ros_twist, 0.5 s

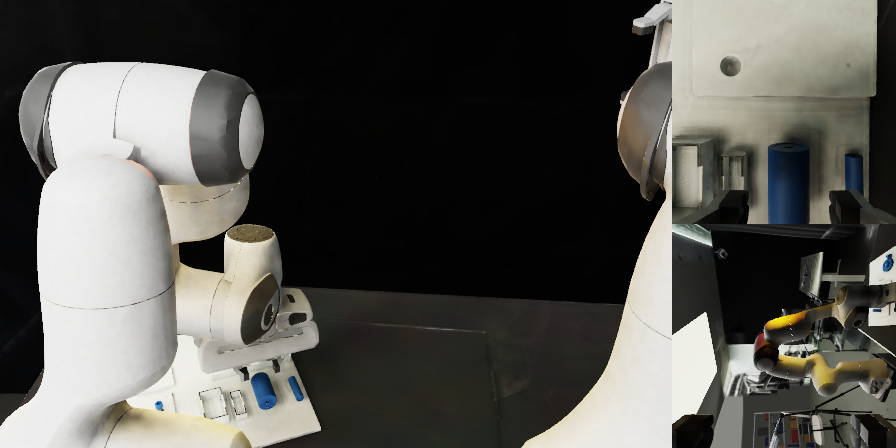R 401 -310 615, -40 91 -10, 4 -10 -99, 78. L 405 189 69, 0 1 -100, 38 -93 -1, 45. Camera -387 31 880, 84 3 -54, 4 -100 0

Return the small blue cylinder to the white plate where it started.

right_twist: {linear: {x: 0.000, y: 0.000, z: 0.000}, angular: {x: 0.00, y: 0.00, z: 0.00}}
right_gripper: {position: 0.078}
left_twist: {linear: {x: -0.088, y: 0.180, z: 0.104}, angular: {x: 0.00, y: 0.00, z: 0.00}}
left_gripper: {position: 0.045}
